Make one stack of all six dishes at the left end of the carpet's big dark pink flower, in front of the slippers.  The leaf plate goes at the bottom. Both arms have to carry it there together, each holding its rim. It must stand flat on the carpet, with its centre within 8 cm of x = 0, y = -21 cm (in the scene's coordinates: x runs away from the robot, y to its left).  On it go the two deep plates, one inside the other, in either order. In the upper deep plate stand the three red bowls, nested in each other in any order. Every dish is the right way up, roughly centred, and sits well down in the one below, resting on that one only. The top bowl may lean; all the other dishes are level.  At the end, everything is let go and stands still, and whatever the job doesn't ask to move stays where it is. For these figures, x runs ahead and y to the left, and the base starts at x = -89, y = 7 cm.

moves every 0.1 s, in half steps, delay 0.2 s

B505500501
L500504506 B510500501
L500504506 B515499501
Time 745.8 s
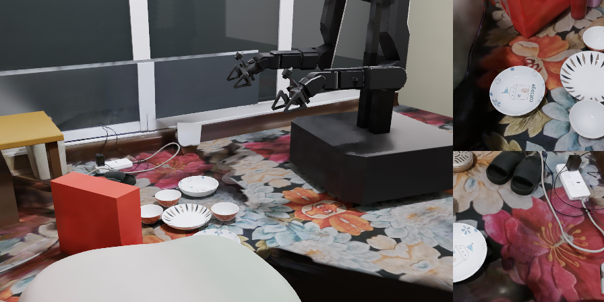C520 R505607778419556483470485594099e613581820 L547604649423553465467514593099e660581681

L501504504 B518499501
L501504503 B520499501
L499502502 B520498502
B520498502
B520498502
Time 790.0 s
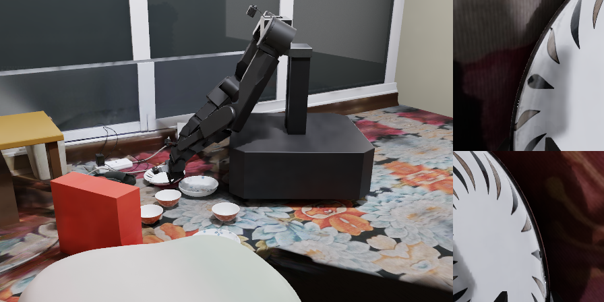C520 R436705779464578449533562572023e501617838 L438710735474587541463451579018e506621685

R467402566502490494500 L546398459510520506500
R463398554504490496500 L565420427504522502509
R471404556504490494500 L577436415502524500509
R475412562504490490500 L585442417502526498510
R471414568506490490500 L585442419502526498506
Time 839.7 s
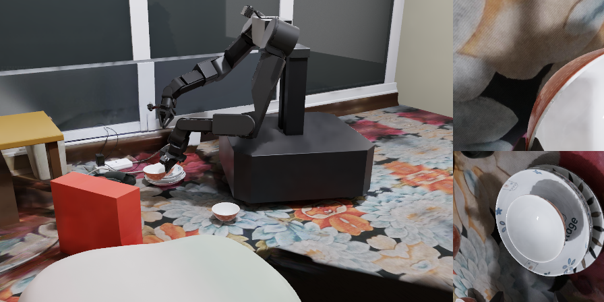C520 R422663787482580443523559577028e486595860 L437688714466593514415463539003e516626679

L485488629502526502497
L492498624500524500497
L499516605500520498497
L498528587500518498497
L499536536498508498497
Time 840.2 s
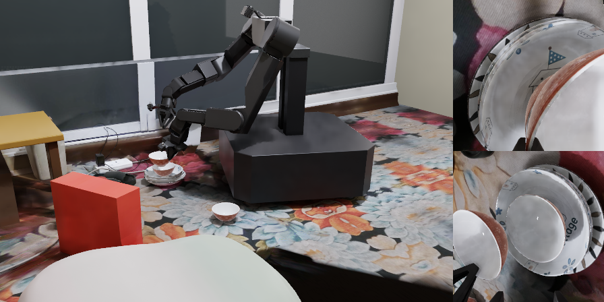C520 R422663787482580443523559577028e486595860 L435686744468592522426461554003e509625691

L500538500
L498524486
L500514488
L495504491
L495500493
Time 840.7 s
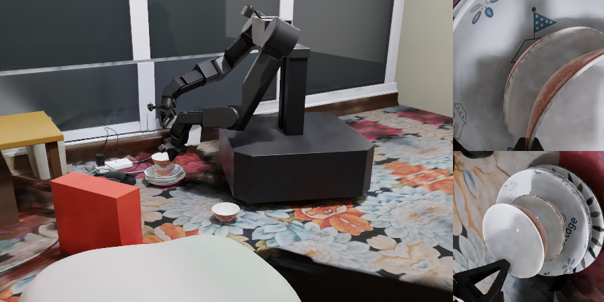C520 R422663787482580443523559577028e486595860 L436692749470593523428462558003e506624697

L495500493
L495500493
L495500493
L495500493
L495500493
L495500495
L495500495
L497500495
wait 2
L500508502
L501516504500500498497
L506526503
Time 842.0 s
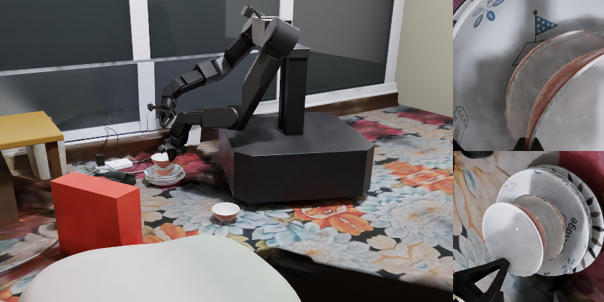C520 R422663787482580443523559577028e486595860 L435693749469592523428462558003e505624698

L503528508
L503520510
L501514508
L497506506e490494501
L499502506e490494499
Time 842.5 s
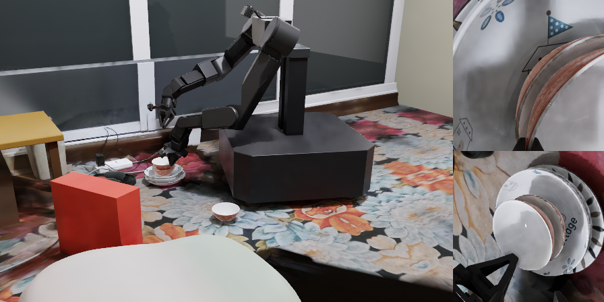C520 R422663787482580443523559577028e486595860 L436698749471593523427463557003e505624699

hold
hold
hold
L500506502
L498512500502500498497
L500516498
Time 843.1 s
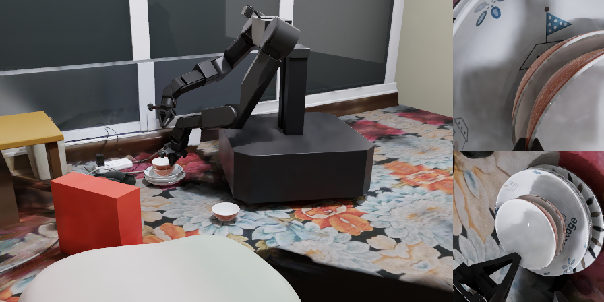C520 R422663787482580443523559577028e486595860 L435698750470593523427462557003e504623699

L503516496
L502510502
L501504506
L501500508
L503500508
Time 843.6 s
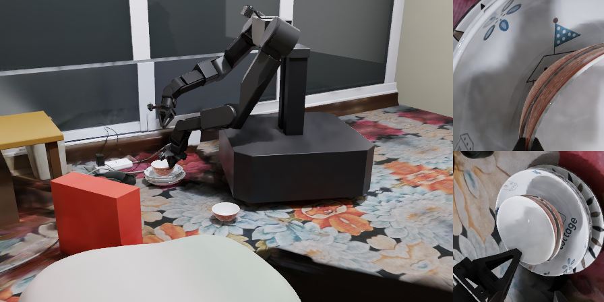C520 R422663787482580443523559577028e486595860 L435701748471593523427463557003e503623699

L503500508
L503500508
L501500508
L503500508
L503500508
L501500506
L501500506
L501500506
L501500506
L503500508
L503500510
L503500510
L503502510
L503502507
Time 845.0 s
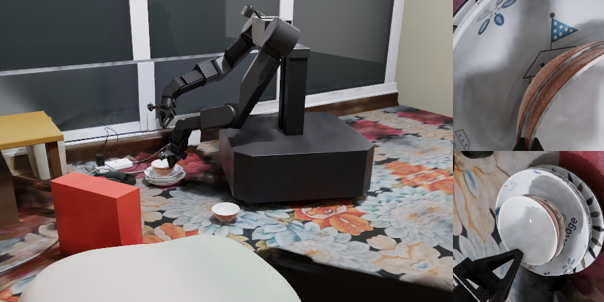C520 R422663787482580443523559577028e486595860 L435700750471593523427463557003e503623700

L504504503
L502504500500500500527
L502502500500500500527e493496495
L504502501498500500520e491496493
L500500488
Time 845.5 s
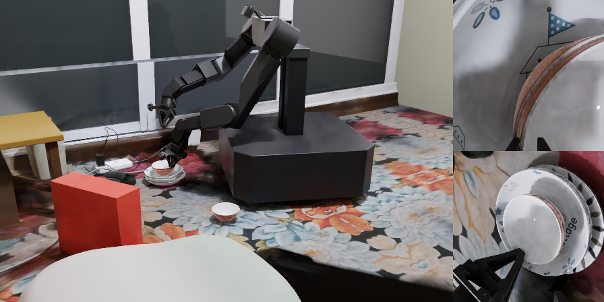C520 R422663787482580443523559577028e486595860 L436700752472593525426462556026e503622700

L505488482
L511478479
L513446478
L525424479
L541434453505504505500
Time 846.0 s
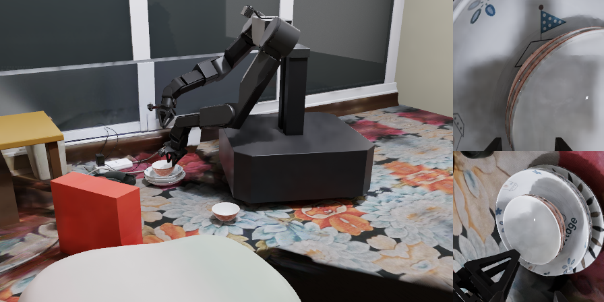C520 R422663787482580443523559577028e486595860 L437694749473594521426465558029e504622694

L556456423507506505500
L577490386500506502500
L583504383498506502500
L586500395500508500500
L585498401502508500500
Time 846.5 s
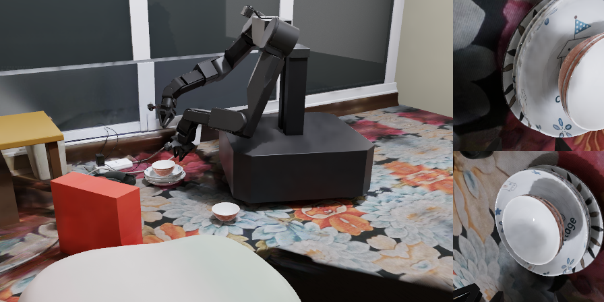C520 R423663788482580443524559577028e486595860 L451685727472593524430463561029e518623671

L583498397500508502500
L586500391498508500500
L586500391498508498505
L584498391498508500505
L586500389498506500500
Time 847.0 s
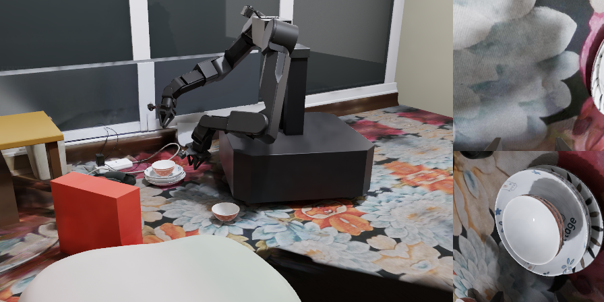C520 R423663788482580443524559577028e486595860 L470684703473592527436462567032e536614647

L585500387498506498500
L583498385498506498500
L581498384498504500500
L585500383496504497500
L587502383495506495500
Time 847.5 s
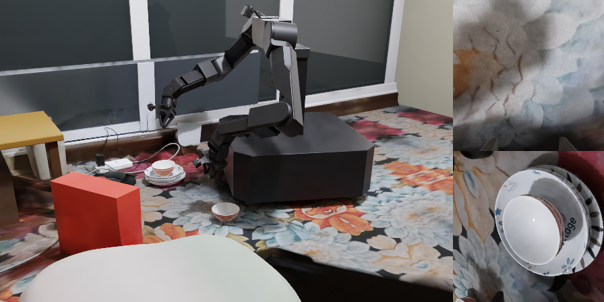C520 R423663788482580443524559577028e486595860 L488683678474592530441460570033e553597630

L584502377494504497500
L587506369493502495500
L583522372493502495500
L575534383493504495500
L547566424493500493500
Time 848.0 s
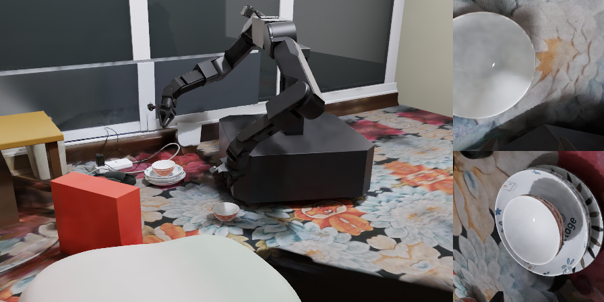C520 R423663788482580443524559577028e486595860 L505683654475591533448458574033e562584622

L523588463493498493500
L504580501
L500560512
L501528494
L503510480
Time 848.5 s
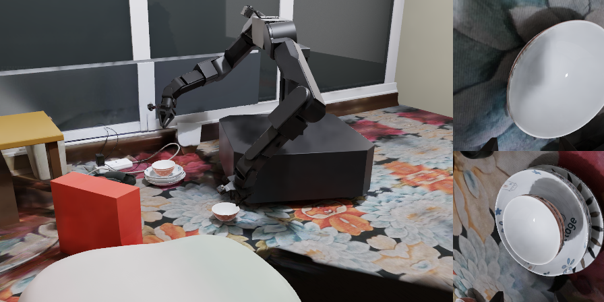C520 R423663787482580443524559577028e486595860 L508698650477592532446461575033e563588624

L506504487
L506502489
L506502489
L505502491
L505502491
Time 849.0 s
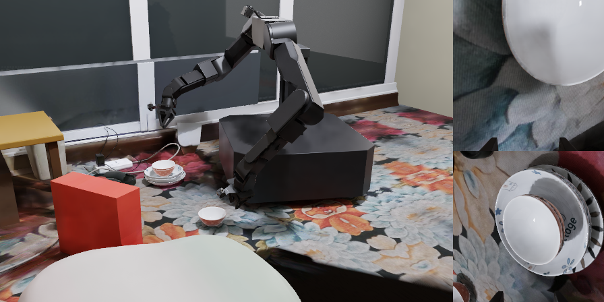C520 R423663787482580443524559577028e486595860 L508699649477592531446461575033e562590625

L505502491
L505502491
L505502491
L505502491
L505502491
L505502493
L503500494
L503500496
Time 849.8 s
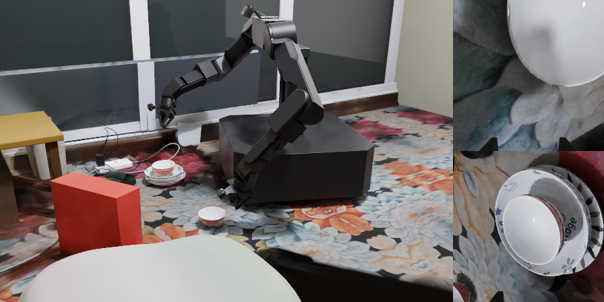C520 R423663787482580443524559577028e486595860 L509699648477592530446462575033e562590625

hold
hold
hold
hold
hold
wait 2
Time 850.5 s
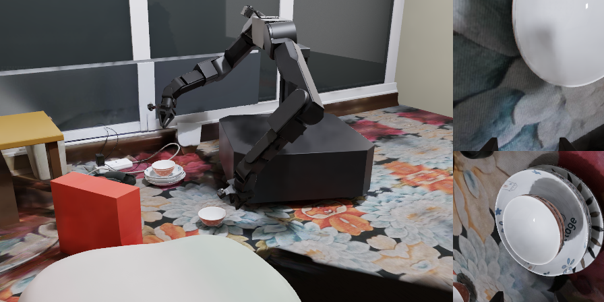C520 R423663787482580443524559577028e486595860 L509699647477593530446462575033e561591625

L482506487500492500500
L461508474500486500500
L433518460500478502500
L416528466501476504500
L437542485501482504500
L465552501501490504500
L489546508
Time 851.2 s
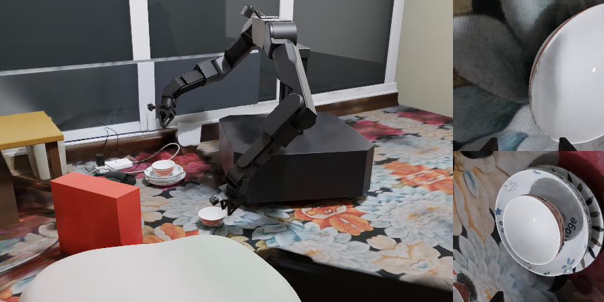C520 R423663787482580443524559577028e486595860 L497705640474593527437463568033e556596628

L489534507
L489516505500500500466
L491508507500500500466
L492504511502500500481
L492504511
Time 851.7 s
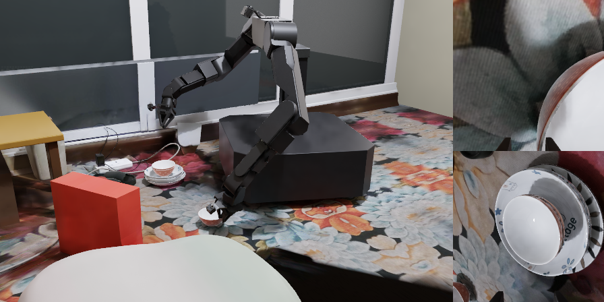C520 R423663788482580443524559577028e486595860 L496710640474593526436463567002e553601632

L492504511
L492504511
L492506511
L492506511
L492506511
L494506511
L494506511
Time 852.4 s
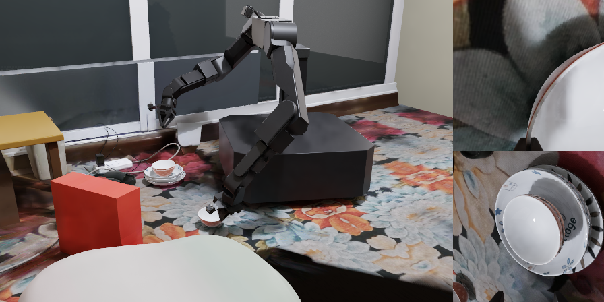C520 R423663787482580443524559577028e486595860 L496710640474593526436463567002e553601632

L496506512
L496504512
L496504512
L497504510
L499504510
L499504510
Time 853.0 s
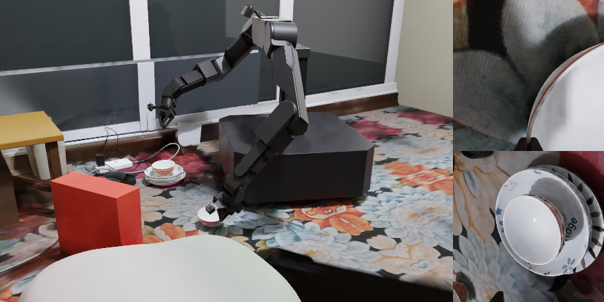C520 R422663787482580443523559577028e486595860 L496710640473593526436463567002e554601631

L499504510
L499504510
L499504510
L499504510
L499504510
L499504508
L499504508
L499504508
L499482508
L499458508
L497422506
L501396496
L475400521497502506498
L451416560499504508498
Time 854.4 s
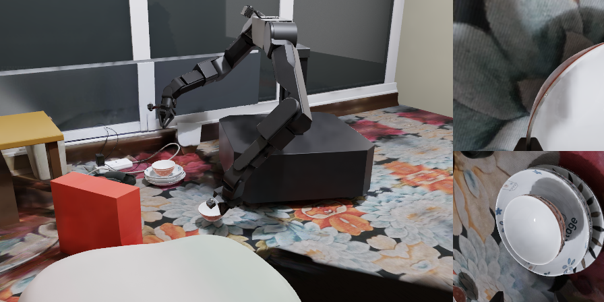C520 R422663787482580443523559577028e486595860 L497701642476593526434464566002e555598629

L431446611509506509498
L421462624509504509498
L415472623505502509498
L426476621505504507498
L428478617505506507498
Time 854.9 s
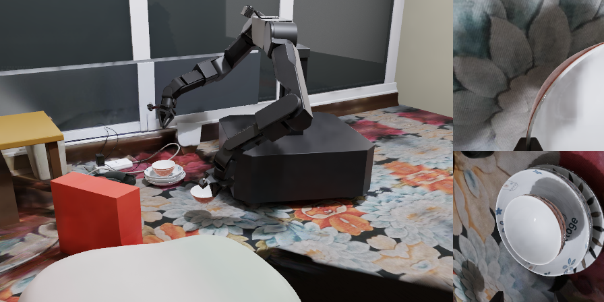C520 R422663787482580443523559577028e486595860 L484691663475594524432465565002e551599630

L427478611503504507498
L427476611503502507498
L429476611503502507498
L429478611503502507498
L430480609503502507498
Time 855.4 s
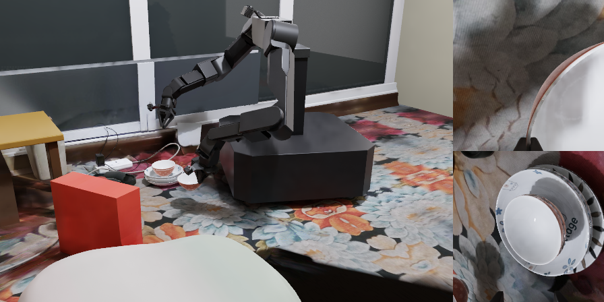C520 R422663787482580443523559577028e486595860 L470689687475594524432465565002e539610642

L432482605
L433488597
L434490591
L434492591
L434492593
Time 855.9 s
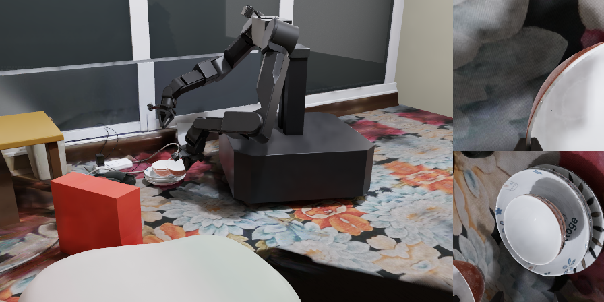C520 R422663787482580443523559577028e486595860 L453686717473593526434462565002e521619662

L436494594
L436494592e440506594
L438496590498496500498e441498597
L452512578503494496498
L454524552
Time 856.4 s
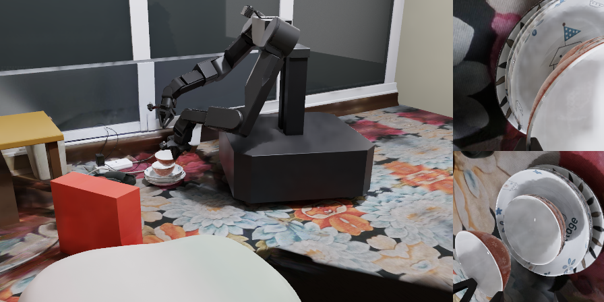C520 R422663787482580443523559577028e486595860 L439684744472592526435462565002e506621682

L475538506
L492542483496496497498
L499526478
L499512480
L498504484
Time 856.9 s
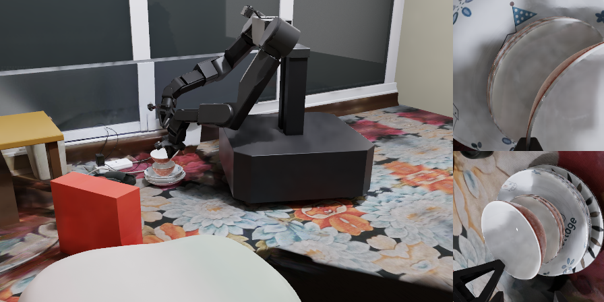C520 R422663788482580443524559577028e486595860 L434690750473593526434462565002e500620693

L498502486
L498502486
L498504486
L498504486
L497502490
L497502490
L499502490
L497502490
L499502490
L499502490
L497502490
L499502490
L499502490
L499502490
L502510488492498499498
L506518487486498498498
L507526495488500496498
L505528505492502497498
L501520506
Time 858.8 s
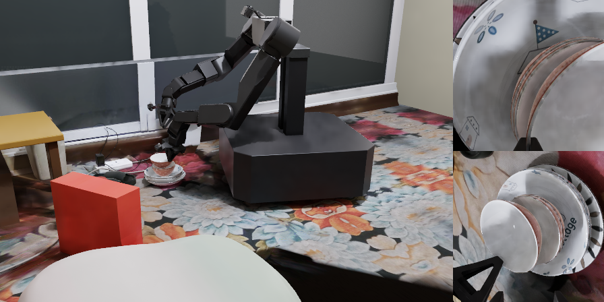C520 R422663788482580443524559577028e486595860 L436694747474595519432468566002e500620694

L496514499
L494506497
L496502499
L494498501
L494498501
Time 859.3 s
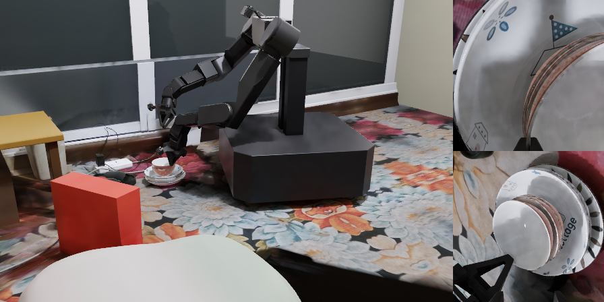C520 R422663788482580443524559577028e486595860 L436696747474595518433469567002e499620697

L494498501
L494498499
L494498499
L496498499
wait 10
L497506504
L497510508
L501512510
L502514512
L501510506
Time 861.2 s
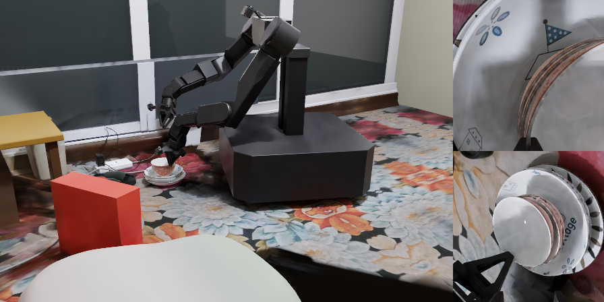C520 R422663788482580443524559577028e486595860 L435697748474595518433469567002e499620698

L502506502
L500502500500500500528
L500500500500500500528
L502500502500500500520
L504500501
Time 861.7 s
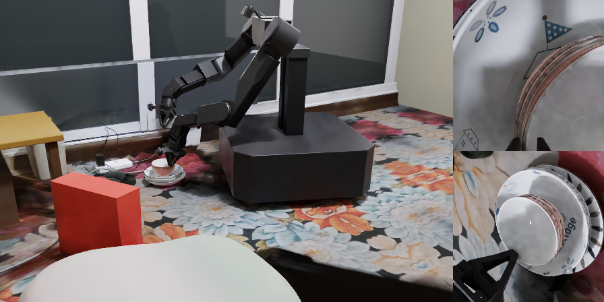C520 R422663788482580443524559577028e486595860 L435698749474595518433469567026e498619699

L510488497e501500482
L513474494e506502471
L506438489
L508414483
L515406466505500505500
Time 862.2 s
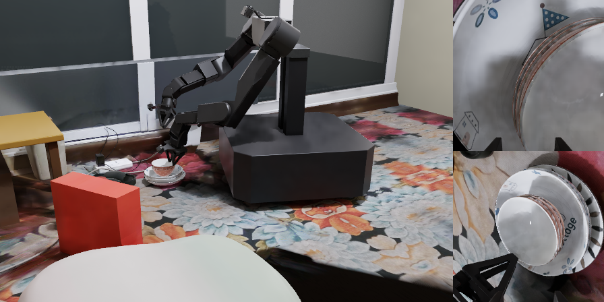C520 R422663788482580443524559577028e486595860 L438690747476596515432472568029e499619692

L523412441507500505500
L532436400506500503500
L545458383
L543476407
L535482438
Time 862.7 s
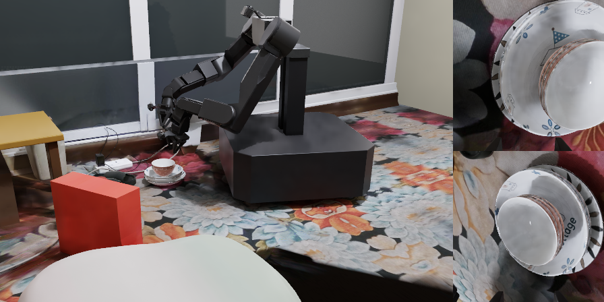C520 R423663788482580443524559577028e486595860 L443673727473595516433470568029e504617676

L523490479
L516498498
L514506502
L514510500
L514510500
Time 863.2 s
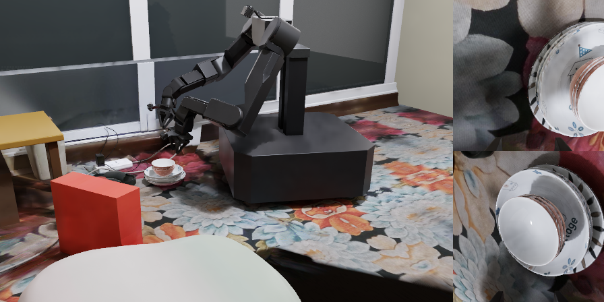C520 R422663787482580443523559577028e486595860 L445670721472595516434469568029e508616666

L514510500
L514510500
L514510500
L510506497
L505502497
hold
L503502496
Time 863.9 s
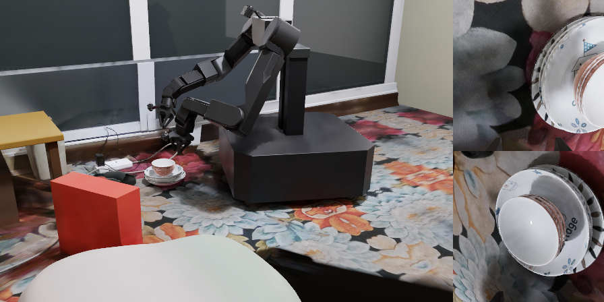C520 R422663787482580443523559577028e486595860 L446671722474595518433469568029e509616666

L503502496
hold
hold
hold
hold
hold
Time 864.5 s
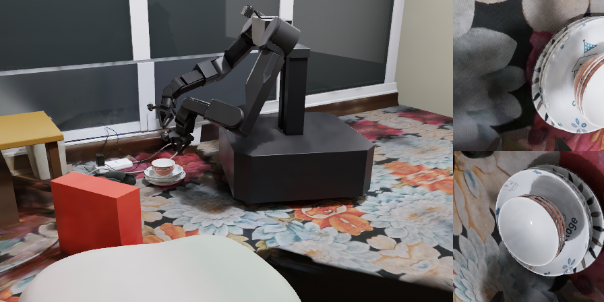C520 R422663787482580443523559577028e486595860 L447671721474595518433469567029e509616665

hold
hold
hold
hold
hold
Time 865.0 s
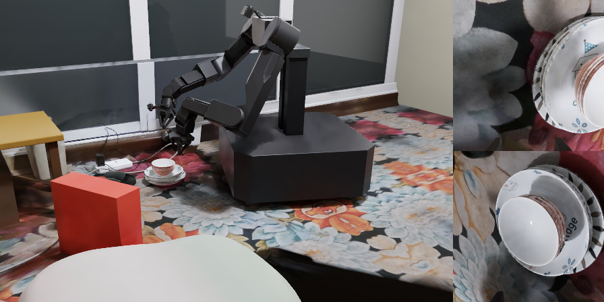C520 R422663787482580443523559577028e486595860 L447671721474595518433469567029e509616665

hold
hold
hold
hold
hold
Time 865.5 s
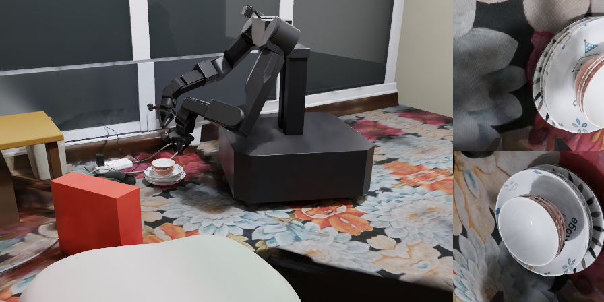C520 R422663787482580443523559577028e486595860 L447671721474595518433469567029e509616665

done
